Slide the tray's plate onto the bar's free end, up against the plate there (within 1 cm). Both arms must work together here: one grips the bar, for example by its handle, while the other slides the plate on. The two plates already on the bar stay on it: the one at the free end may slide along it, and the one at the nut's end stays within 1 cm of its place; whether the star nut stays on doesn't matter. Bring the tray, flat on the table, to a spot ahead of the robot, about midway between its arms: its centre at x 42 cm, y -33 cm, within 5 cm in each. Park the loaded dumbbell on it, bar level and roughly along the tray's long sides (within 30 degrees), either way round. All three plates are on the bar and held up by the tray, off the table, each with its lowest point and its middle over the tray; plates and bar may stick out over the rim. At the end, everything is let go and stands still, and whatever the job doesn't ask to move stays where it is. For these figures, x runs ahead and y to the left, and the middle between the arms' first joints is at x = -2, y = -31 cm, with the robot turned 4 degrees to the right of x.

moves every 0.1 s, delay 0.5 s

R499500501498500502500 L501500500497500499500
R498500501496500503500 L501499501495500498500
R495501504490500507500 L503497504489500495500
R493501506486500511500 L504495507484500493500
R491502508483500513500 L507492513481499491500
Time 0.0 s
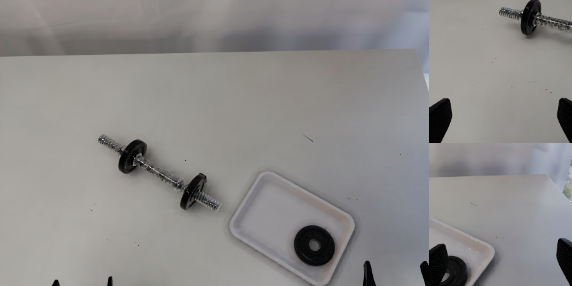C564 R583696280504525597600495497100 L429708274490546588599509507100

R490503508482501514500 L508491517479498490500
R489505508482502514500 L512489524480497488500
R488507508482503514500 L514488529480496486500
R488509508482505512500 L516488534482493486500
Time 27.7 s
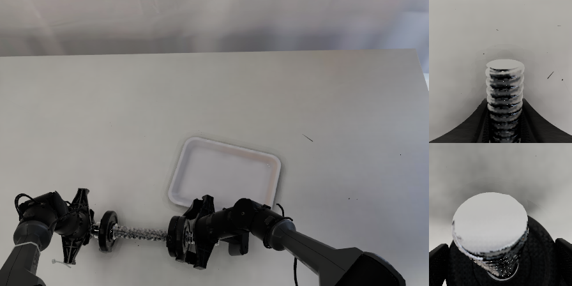C564 R476729300434575496491487401095 L420730306502599512509488599024

R502500499
R509501498 L498500499
R516502498 L498500499
R528504497 L498500499
R536504498502501500500 L498500499
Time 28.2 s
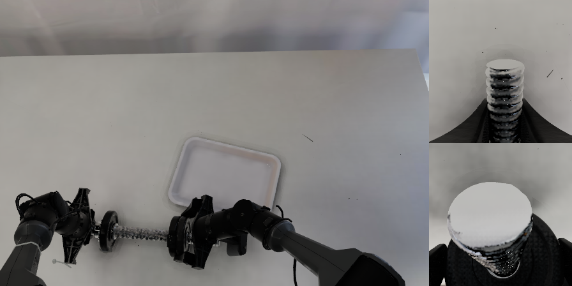C564 R475729300433574498490489401098 L420730306502599512510488599024

R534502498 L498500499
R528501499 L498500499
R518498500502500501460 L498500499
R510496501501500501460 L498500499
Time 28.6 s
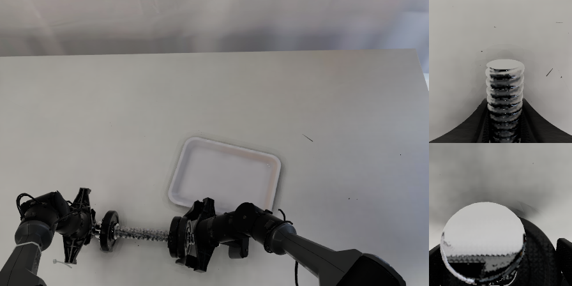C564 R479731298433574498490489401098 L421730306502599512510488599024

R505496501501500501460 L498500500
R504496501500500501460
R504496501500500501460
R504497500500500500464
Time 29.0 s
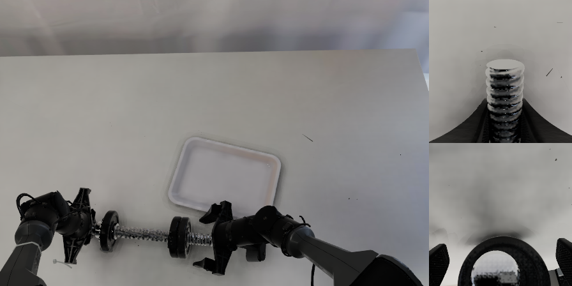C564 R488733298433575500489490401085 L421730306502599512510488599024

R504497500500500500477
R504497500500500501477
R504497500500499500477
R504497500
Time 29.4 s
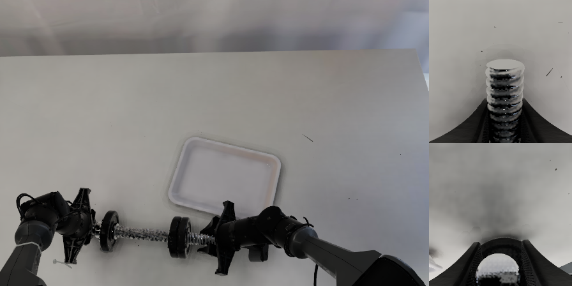C564 R488732298433574500489491401023 L421730306502599512510488599024

R500482501501499503490 L498494505503500501490
R495468501502499506490 L496487511505500501490
R492455502503498509490 L495482516508499502490
R491454502503498509490 L495481516508499502490
R488439504505498511490 L493472521511499503490
R485422505506497514490 L492463526513499504490
R485425506506497514490 L492464526514499504490
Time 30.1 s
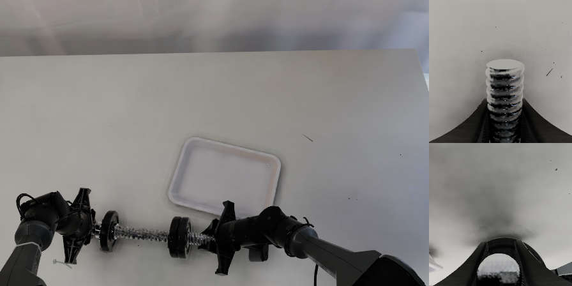C564 R488732298433574500489491401023 L421731306502599512510488599024

R484430506507497514490 L491467527514499504490
R485423508507499514490 L491460526513499504490
R485426507506499514490 L490463525512500504490
R485429506506499514490 L490466525512500504490
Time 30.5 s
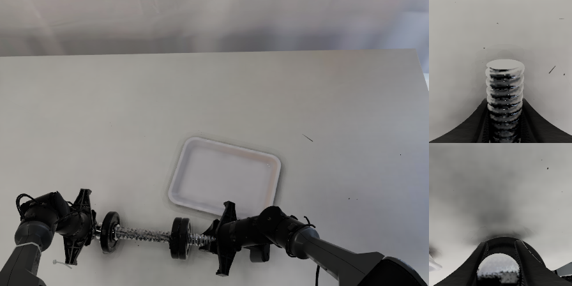C564 R489731297434575499489490401023 L422730305504599511510489599024

R486423508507500513490 L490459524512499504490
R487426507506500513490 L491463522511499504490
R486429507506499514490 L491465522512499504490
R491426511507500514490 L495461525512499504490
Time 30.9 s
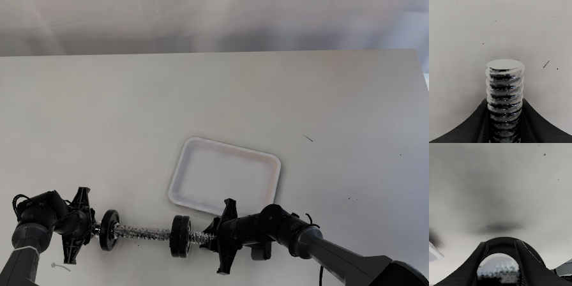C564 R489727298434575501490492401023 L422726306504599513510487599024

R491430510507500513490 L495465525512499504490
R495424513508501513490 L499459527512500504490
R494427513508501513490 L498462527513499504490
R501430517508501513490 L505463533513500504490
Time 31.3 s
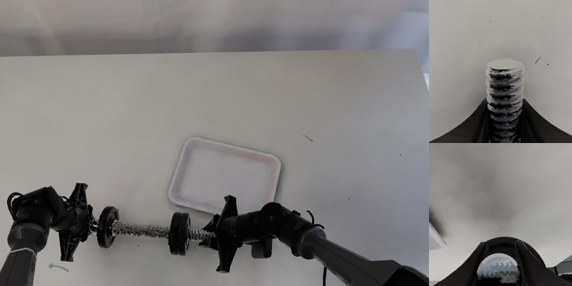C564 R489723298434575501489492401023 L422722307504599514510486599024

R507433521509501512490 L512464538514500503490
R514436525509502512490 L520465544515501502490
R520440528509502511490 L526467550516501502490
R514443523509502511490 L520470545515501502490
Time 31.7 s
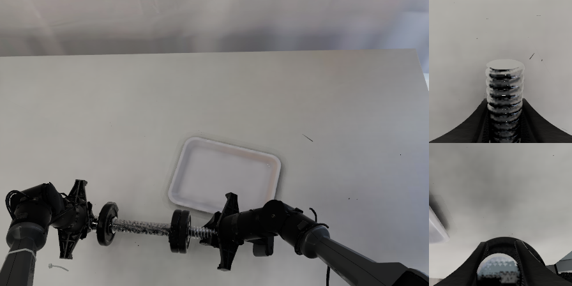C564 R490719299434575502489493401023 L423718308504599514510486598024

R515445522508502511490 L522470545515501502490
R516446523508502511490 L524469547516502501490
R516446522508501511490 L525468547516501501490
R519446524509501511490 L528465550517501500490
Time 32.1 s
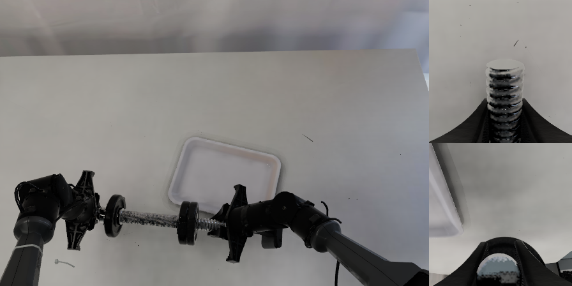C564 R496717304434575504488495401023 L429715314504599516511484598024

R520447525509501510490 L530463552517502500490
R519447524509501510490 L529463551517502499490
R520448524509501510490 L530462551518501499490
R520448525509500510490 L531459552518501499490
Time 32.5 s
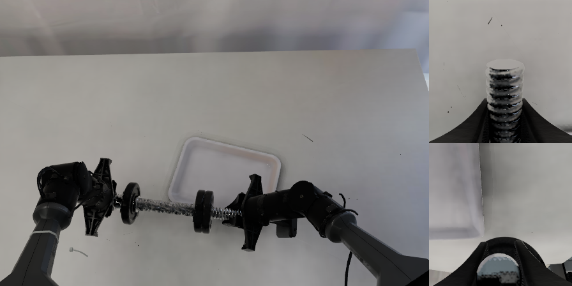C564 R505717310434575506487497401023 L438715321504598518513482598024

R517448524509500510490 L528458549518500499490
R518448525509500509490 L529456551519500498490
R519448525510500509490 L531454551520501497490
R512448519509499509490 L524454545519500497490
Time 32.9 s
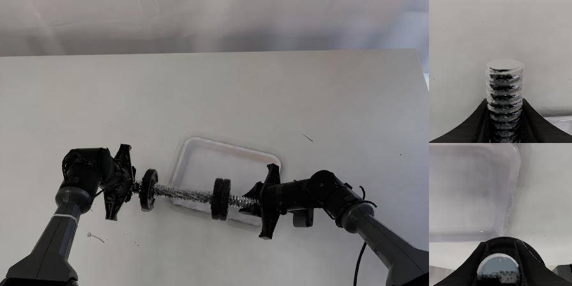C564 R514716317435575510484499401023 L448715329506598520516480597024

R511449518509499509490 L523453544519500497490
R510448518509499509490 L523451544519500497490
R507454516508499509490 L521455543519500497490
R505458515508498509490 L519459541519500497490
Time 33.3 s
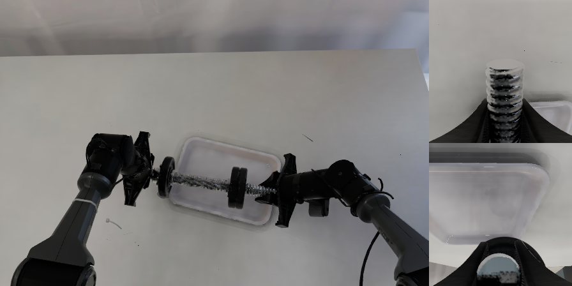C564 R523716323435575513482501402023 L457715337506597521518478596024

R498467510508497510490 L513469536519499497490
R492474506507496510490 L508475533519499497490
R488473504507496511490 L504475532519499497490
R486471502507496511490 L504474533519499497490
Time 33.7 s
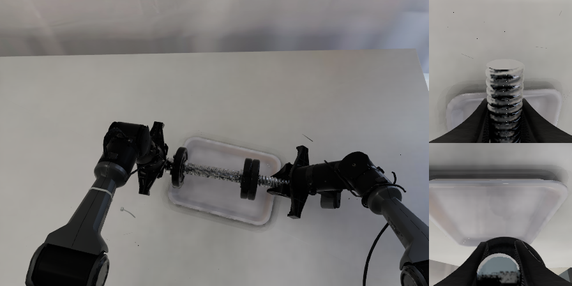C564 R530717328436575515480502402023 L464715343507597522519477595024

R487471502506497510490 L503474531518499497490
R488472503506497509490 L503475530516499498490
R491480502505498507490 L501483524512499499490
R494489502504498506490 L499491518509499499490
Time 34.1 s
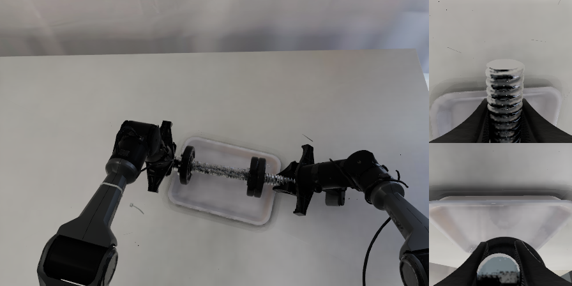C564 R532722330436575514480501402023 L466720344507597522519477595024

R494487503504498505490 L499489517508499499490
R498492504504499503540 L497493513506499500540
R501504502502500500540 L494505505501499502540
R501503502502500501539 L495504504501499502538
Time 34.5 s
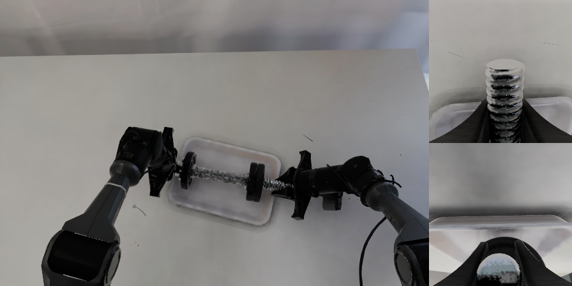C564 R532729329435575512480499402023 L466728344506598520519479596024

R502503500501500500519 L495509500499499502519
R502502498500499500505 L495509499498499502505
R502501497 L496508499
R502501496 L496508499
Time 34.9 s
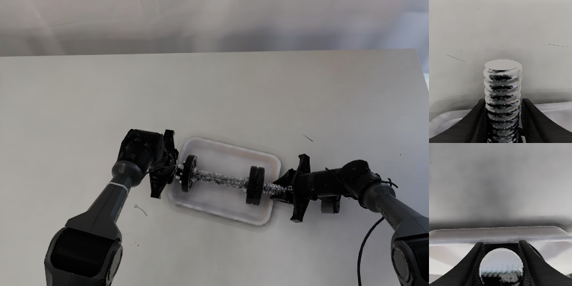C564 R532730329434574514480500402050 L466727345507597522519477595050

R507496495499501500530 L496501499500499502530
R513491495500502500530 L496495500501499501530
R524478493503505500517 L493479501505498500518
R533466493505508501500 L491466501507498500500
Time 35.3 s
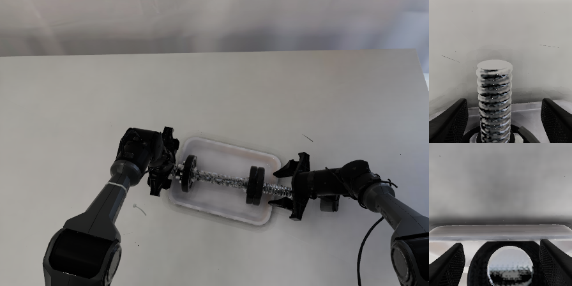C564 R532731330434574515479501402069 L466727345507597522519477595068

R535457492508509501500 L486459502509497499500
R534453492510509501500 L483459502509496499500
R525461492508506500500 L483471501506496500500
R519471493507504500500 L487481500504496500500
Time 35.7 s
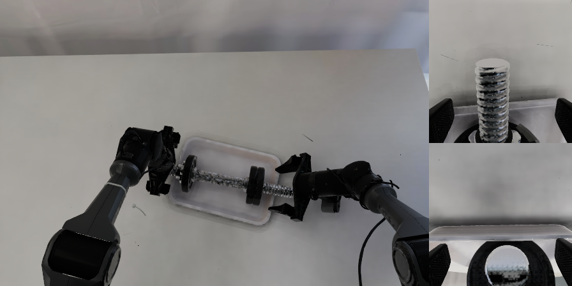C564 R534729329434573517477502403098 L466724346507597525519474595098

R511485494503502500500 L491495498
R507494494 L494503497
R504498495 L496508497498498502500
R503499495 L496509498498499502500
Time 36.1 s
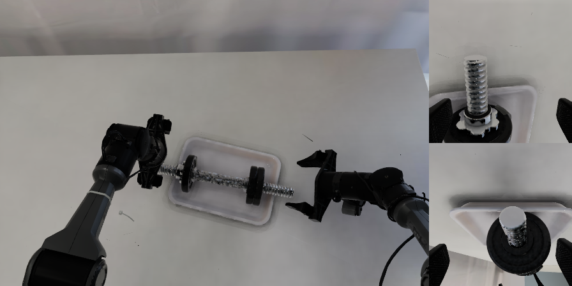C564 R543716328436571529468510406098 L463710347509593535516464592098

R503499495 L497508498
R503499495 L497508498
R503498496 L497508498
R503498496 L497508498
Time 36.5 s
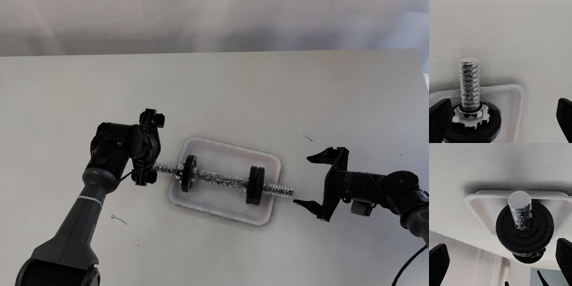C564 R546711328437569534466515407098 L461705347509592539515460590098

R503498496 L497508498
R503498496 L497508498
R503498496 L498506499
R503498496 L500505500
R502499496 L500504500
R501500496 L500504500
R500500497 L500504500
R500500498 L500504500
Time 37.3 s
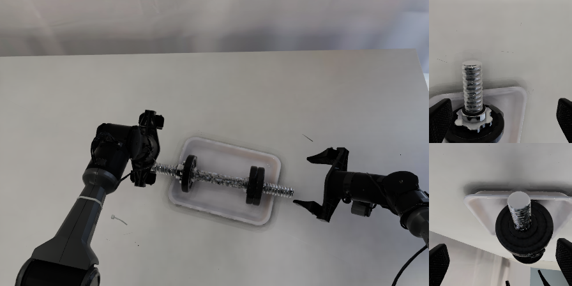C564 R546711328437569534466515407098 L460706347508592538515461591098

R499499498 L500504500
R499499498 L500504500
R499500498 L500503500
R499499498 L500503501
